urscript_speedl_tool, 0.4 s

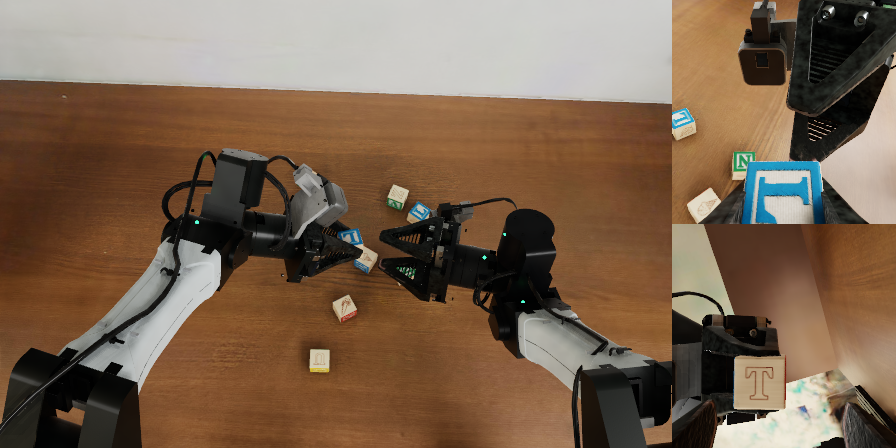R 77 711 297, -96 12 25, 4 95 -30, 60. L 25 702 303, 90 42 8, 21 -28 -94, 30. Camera 906, 1 90 43, 100 -1 0

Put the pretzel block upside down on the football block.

speedl(in_tool([-0.001, 0.001, 0.001, 0.00, 0.00, 0.01]), a=5) # right
rq_move(102) # right
speedl(in_tool([-0.001, 0.001, 0.007, -0.03, 0.02, 0.05]), a=5) # left
rq_move(209) # left
